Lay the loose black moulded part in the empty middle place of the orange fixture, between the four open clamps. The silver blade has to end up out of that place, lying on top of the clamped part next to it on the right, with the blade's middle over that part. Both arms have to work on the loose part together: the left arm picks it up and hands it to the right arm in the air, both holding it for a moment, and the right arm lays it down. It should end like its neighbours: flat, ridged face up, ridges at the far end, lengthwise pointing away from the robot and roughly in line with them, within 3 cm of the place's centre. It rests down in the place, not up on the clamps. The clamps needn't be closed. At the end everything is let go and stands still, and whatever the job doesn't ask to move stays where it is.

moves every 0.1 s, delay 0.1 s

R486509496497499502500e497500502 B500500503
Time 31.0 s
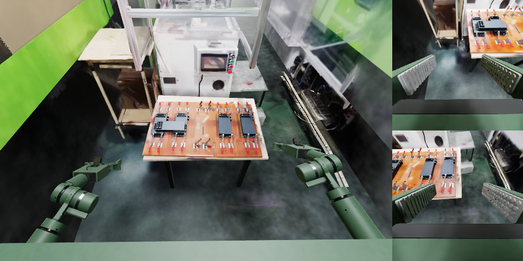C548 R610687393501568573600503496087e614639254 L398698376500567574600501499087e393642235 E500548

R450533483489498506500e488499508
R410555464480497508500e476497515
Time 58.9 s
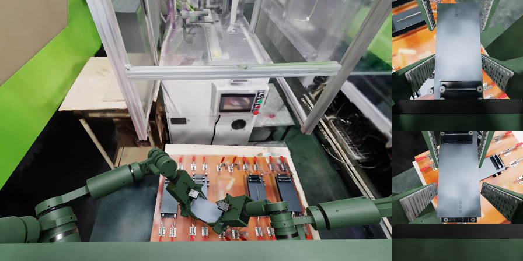C548 R519708315456587521545501589084e630615289 L508711320546586477456500410081e414621290 E500548

R499503500
R499502500
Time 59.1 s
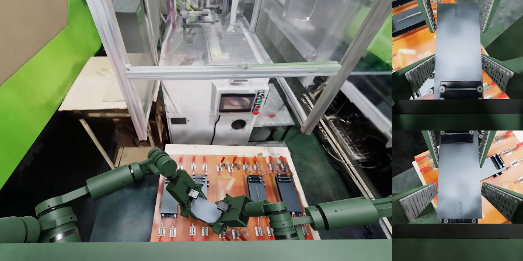C548 R518708315456587521545501589084e630615289 L508711320546586477456500410081e414621290 E500548

hold
R499501501
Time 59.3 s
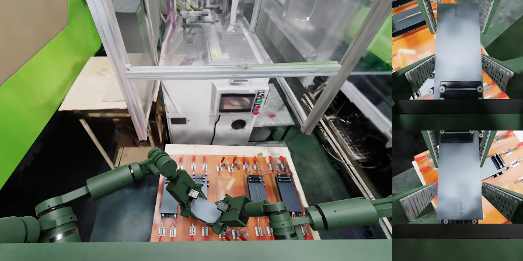C548 R518708315456587521545501589084e630615289 L508711320546586477456500410081e414621290 E500548

R499502501
R499503500
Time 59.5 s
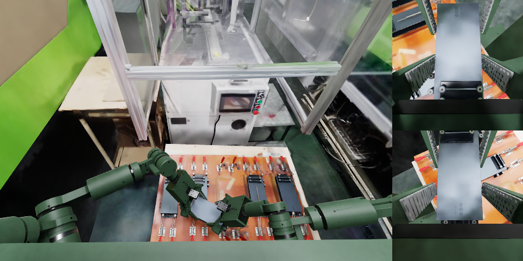C548 R518709316456587521545501589084e629616289 L508711320546586477456500410081e414621290 E500548

R499502500
R499502500
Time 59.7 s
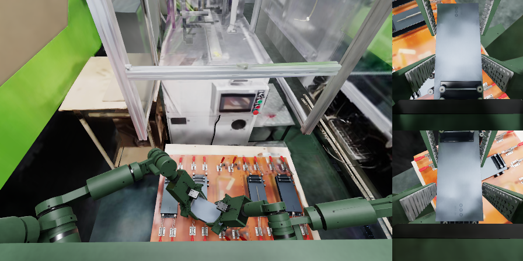C548 R518709316456587521545501589084e629616289 L508711320546586477456500410081e414621290 E500548

R499502500
R499502500
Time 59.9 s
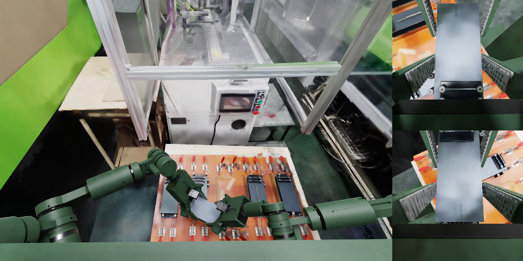C548 R517710316456587521545501589084e629616289 L508711320546586477456500410081e414621290 E500548

R499502501
R499502501
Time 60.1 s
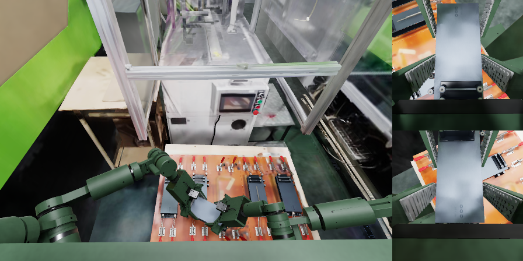C548 R517710316456587521545501589084e629616289 L508711320546586477456500410081e414621290 E500548

R500501500500500499460
R500500499500500499460
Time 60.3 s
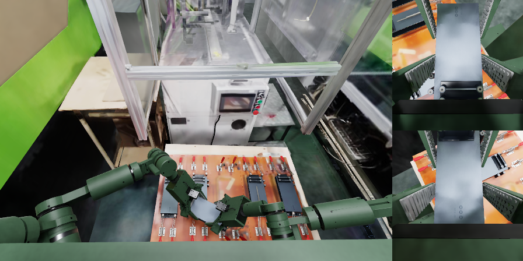C548 R517710316457588521545501589083e628616289 L508711320546586477456500410081e414621290 E500548

R500500500500500500460
R500500500500500500460
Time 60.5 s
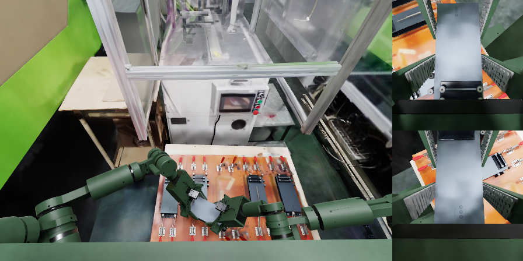C548 R517710316457588521545500589081e628616289 L508711320546586477456500410081e414621290 E500548

R500500500500500500460
hold
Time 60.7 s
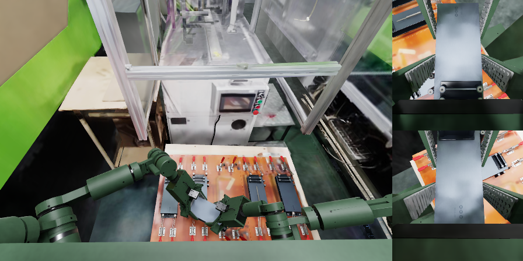C548 R517710316457588521545500589081e628616289 L508711320546586477456500410081e414621290 E500548

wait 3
L500500500500500500514
hold
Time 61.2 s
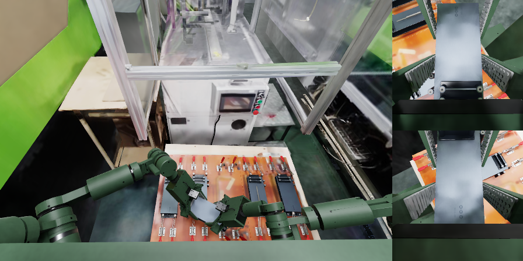C548 R517710316457588521545500589081e628616289 L508711320546586477456500410081e414621290 E500548

hold
hold
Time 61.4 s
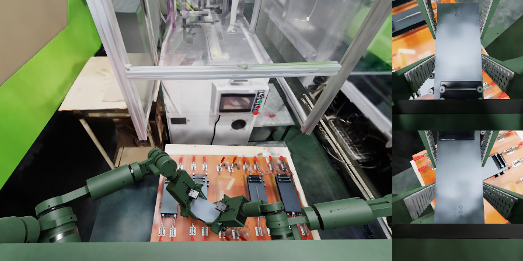C548 R517710316457588521545500589081e628616289 L508711320546586477456500410083e414621290 E500548

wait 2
L497495502
L494490503
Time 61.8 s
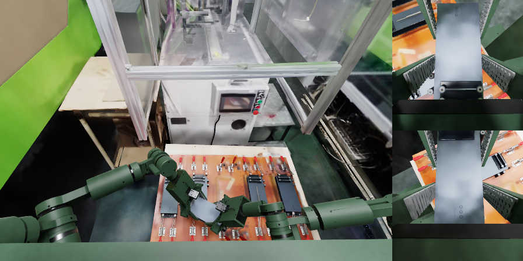C548 R517710316457588521545500589081e628616289 L508710320546586477456500410083e414621290 E500548

L493489504
L494489503e499506493
